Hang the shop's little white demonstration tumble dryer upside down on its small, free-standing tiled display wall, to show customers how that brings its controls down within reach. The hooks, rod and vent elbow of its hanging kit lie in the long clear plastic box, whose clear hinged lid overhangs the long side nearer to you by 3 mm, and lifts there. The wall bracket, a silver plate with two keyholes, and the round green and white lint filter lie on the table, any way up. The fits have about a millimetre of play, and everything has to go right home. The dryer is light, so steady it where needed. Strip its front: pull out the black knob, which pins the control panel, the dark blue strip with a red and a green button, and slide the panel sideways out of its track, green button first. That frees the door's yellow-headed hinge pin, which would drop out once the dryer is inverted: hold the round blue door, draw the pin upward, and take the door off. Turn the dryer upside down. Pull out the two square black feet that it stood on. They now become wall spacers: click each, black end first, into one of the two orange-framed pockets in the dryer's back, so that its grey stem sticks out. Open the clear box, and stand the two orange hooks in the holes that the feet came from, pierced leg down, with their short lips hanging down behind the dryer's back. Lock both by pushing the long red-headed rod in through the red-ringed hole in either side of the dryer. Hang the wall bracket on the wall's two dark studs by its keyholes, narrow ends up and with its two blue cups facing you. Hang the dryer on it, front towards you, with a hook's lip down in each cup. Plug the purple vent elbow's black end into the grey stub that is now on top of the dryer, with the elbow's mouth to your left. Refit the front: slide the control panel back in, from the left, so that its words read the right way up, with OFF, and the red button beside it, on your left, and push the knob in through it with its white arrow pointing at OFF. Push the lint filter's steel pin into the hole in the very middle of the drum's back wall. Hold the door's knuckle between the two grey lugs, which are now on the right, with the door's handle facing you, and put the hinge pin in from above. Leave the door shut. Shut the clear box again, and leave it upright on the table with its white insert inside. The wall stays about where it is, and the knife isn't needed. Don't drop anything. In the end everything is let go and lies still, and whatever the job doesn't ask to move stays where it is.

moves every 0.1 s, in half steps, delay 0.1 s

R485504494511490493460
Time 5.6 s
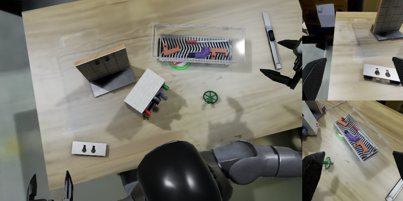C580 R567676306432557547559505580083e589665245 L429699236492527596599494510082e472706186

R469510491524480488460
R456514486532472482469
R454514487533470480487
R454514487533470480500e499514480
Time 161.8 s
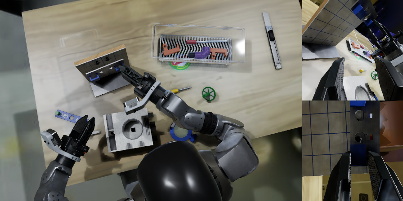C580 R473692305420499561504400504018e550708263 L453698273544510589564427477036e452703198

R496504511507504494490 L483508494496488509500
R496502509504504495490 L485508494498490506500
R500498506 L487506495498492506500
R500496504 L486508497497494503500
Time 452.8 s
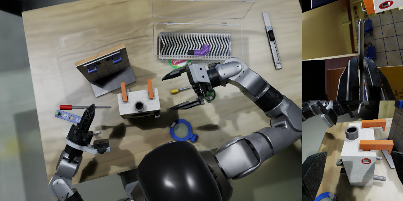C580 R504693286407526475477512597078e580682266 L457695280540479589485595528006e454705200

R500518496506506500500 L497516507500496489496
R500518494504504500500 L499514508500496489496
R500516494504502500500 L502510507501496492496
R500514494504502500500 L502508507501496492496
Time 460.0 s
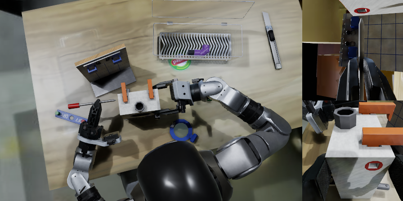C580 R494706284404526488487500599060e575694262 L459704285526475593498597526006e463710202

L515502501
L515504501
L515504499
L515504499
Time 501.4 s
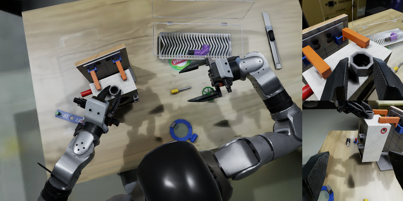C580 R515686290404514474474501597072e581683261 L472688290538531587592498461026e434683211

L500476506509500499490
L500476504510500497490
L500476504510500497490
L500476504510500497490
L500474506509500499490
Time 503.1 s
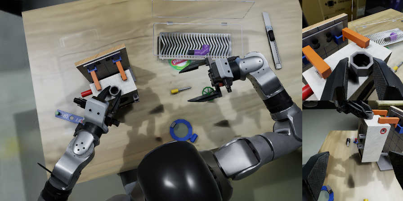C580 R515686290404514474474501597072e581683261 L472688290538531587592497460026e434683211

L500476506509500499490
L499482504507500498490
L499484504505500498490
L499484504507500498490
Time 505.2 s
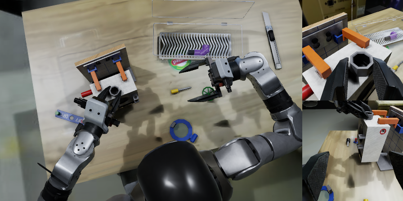C580 R515686290404514474474501597072e581683261 L472688290538532587592498461026e434683211

L502474505510500497490
L502474505510500497490
L502474507510500497490
L502474505510502497490
L502474505510500497490
L500476506510500497490
L500476506510500497490
L500476504510500497490
L500476506510500497490
L500476506510500497490
L500476506510500497490
L500474506510498497490
L498474506510498497490
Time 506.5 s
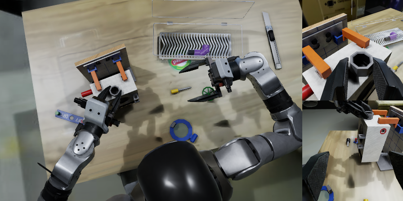C580 R515686290404514474474501597072e581683261 L472688290539531587592498460026e434683211

L500476506510500497490
L500474504510500497490
L500474506510500497490
L500474506510500497490
L500476506510500497490
L500476506510500497490
L500474506510500497490
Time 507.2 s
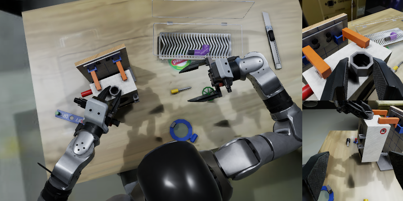C580 R515686290404514474474501597072e581683261 L472688290538531587592498460026e434683211

L498474506510498497490
L498476506510498497490
L500478506508500496490
L500480504507500498490
L500480504507500498490
L499480504507500498490
L500480504507500498490
L498480506507500498490
L500480506507500498490
L500478506509500499490
L500478506508498496490
L498478506508498496490
L500478504508500496490
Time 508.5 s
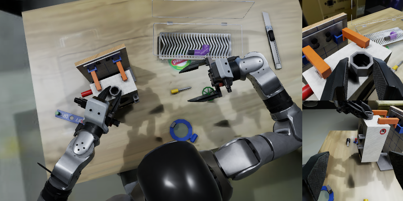C580 R515686290404514474474501597072e581683261 L472688290538532587592498460026e434682211

L500478504510500497490
L500480504508500496490
L500478506510500497490
L500476506510500497490
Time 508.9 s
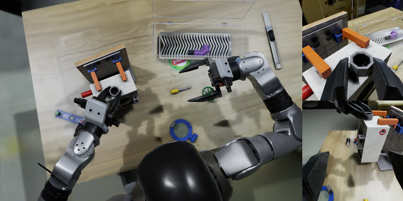C580 R515686290404514474474501597072e581683261 L472688290538532587592498460026e434683211

L500472506510500497490
L499470508511498498490
L499470508511498498490
L500472506511498498490
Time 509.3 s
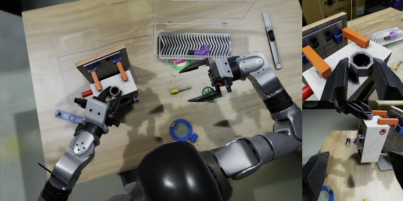C580 R515686290404514474474501597072e581683261 L472688290539532587592498460026e434683211

L500472506510500497490
L502472507510500497490
L500474506510500497490
L500474506510500497490
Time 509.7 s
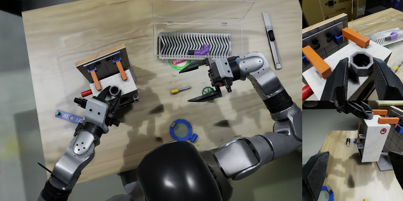C580 R515686290404514474474501597072e581683261 L472688290538531587592498460026e434683211

L500476506510500497490
L498476506510500497490
L498476506508500496490
L498476506510498497490
L497476507510498497490
L498474506510498497490
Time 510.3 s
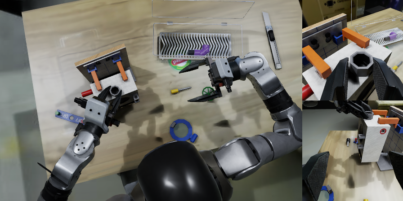C580 R515686290404514474474501597072e581683261 L472688290539532587592498460026e434683211

L500474506510500497490
L500474506510500497490
L500474506510500497490
L498474506510498497490
L498474506510498497490
L500474506510498497490
L500474506510500497490
L500474506510500497490
L500474504510500497490
L500474506510500497490
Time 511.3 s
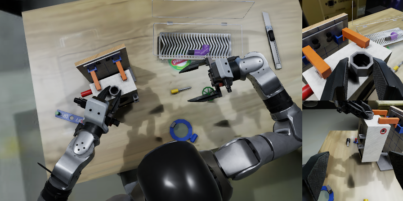C580 R515686290404514474474501597072e581683261 L472688290538532587592498460026e434683211

L500474506510500497490
L500474506510500497490
L500474506510500497490
L500474506510500497490
L498478506510498497490
L498480506507498498490
L499480504507498498490
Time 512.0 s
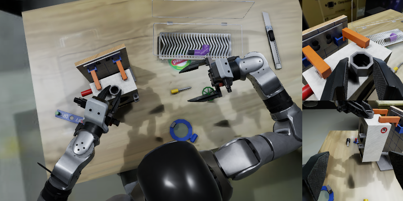C580 R515686290404514474474501597072e581683261 L472687290539530587592498460026e434682211

L499482504505500498490
L499484502505500498490
L499484502
L499486504505500498490
L499486504
L499486504
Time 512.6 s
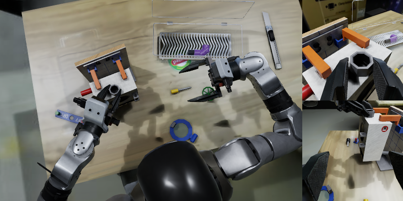C580 R515686290404514474474501597072e581683261 L472686290539530587592498460026e434682212

L497486503
L499486504506498500490
L499486504506498500490
L497486507507498498490
L496486509507500498490
L495486513507498498490
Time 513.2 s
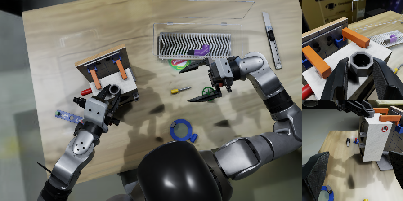C580 R515686290404514474474501597072e581683261 L472686291539529587592498460026e434683212

L493488514509498499490
L494486515509498499490
L492486516509498499490
L493488514509498499490
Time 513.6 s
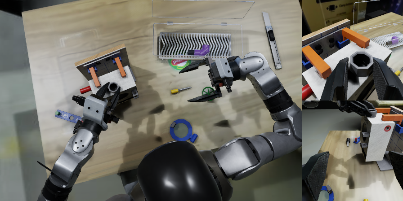C580 R515686290404514474474501597072e581683261 L471686292538528588592498461026e434684213

L494486515509498499490
L496484511508498501490
L497486507506498500490
L498486506506498500490
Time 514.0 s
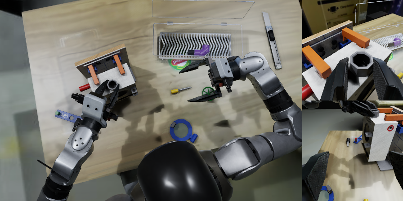C580 R515686290404514474474501597072e581683261 L471686294538527589592499461026e434684213

L498486506506498500490
L499486504
L499486504
L499486504506500500490
L499486504
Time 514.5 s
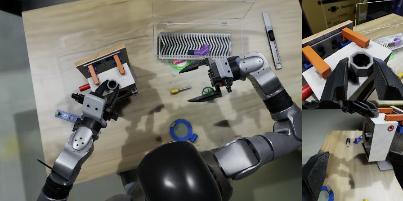C580 R515686290404514474474501597072e581683261 L471687294537527589592499462026e434684214

L499486504
L499486504
L499486504
L499486504
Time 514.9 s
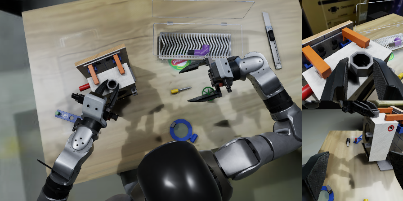C580 R515686290404514474474501597072e581683261 L471686294537526589592499462026e434684214

L499490504
L499490502
L499492502
L499492502
L499492502
L499492502
L499492502
L499492502
L499492502
L499492502
L499492502
L499498502
L499504502
L499504502500500500490
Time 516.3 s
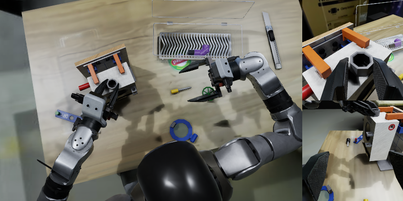C580 R515686290404514474474501597072e581683261 L471686294538525589592500461026e434684214

L497508501
L497512501
L497514501
L497514501
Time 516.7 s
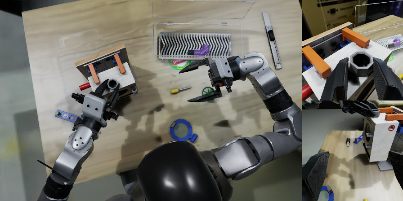C580 R515686290404514474474501597072e581683261 L471687294538525589592500460026e434685213

L497514501
L497516501
L497518501
L496516500
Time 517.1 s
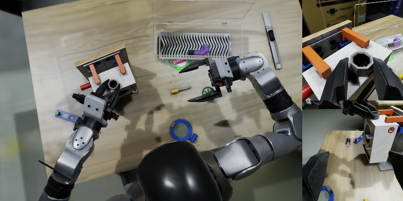C580 R515686290404514474474501597072e581683261 L471688294539524589592499460026e435686213

L496516500
L496516500
L495520502
L495522502
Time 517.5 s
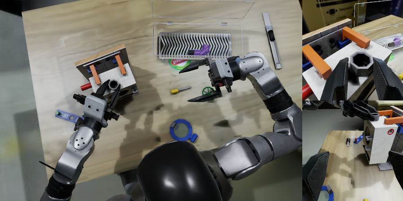C580 R515686290404514474474501597072e581683261 L472689294539523589592500460026e435687213

L496526500
L494524500495498502490
L494524498493498502490
L494522498493498502490
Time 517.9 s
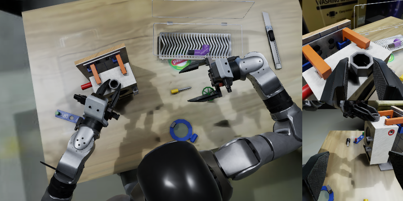C580 R515686290404514474474501597072e581683261 L472689295540521589591500459026e436688212

L494522498491496501490
L494522498491496501490
L494522498491496501490
L494524498491496501490
L494524498491496501490
L494524498491496501490
L494524498491496501490
L494524500491496501490
L494522498490498503490
L494520498492498504490
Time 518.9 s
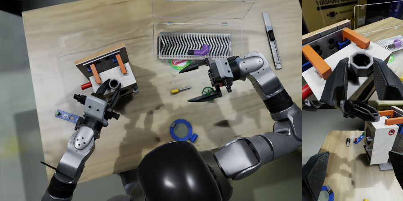C580 R515686290404514474474501597072e581683261 L472689295539521589591500460026e436688212

L495520496492498504490
L495520496493498502490
L495520496493498502490
L494520498492498504490
L494520498492498504490
L495520496492498504490
